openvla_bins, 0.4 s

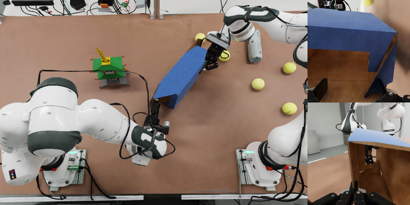R 251 -168 992, -59 80 -4, -78 -56 26, 4. L 27 -17 991, 27 -87 42, 3 44 90, 89. Camera 1039, -1 -35 -94

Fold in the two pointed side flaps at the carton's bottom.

129 133 143 127 128 127 0 130 125 131 129 128 129 255
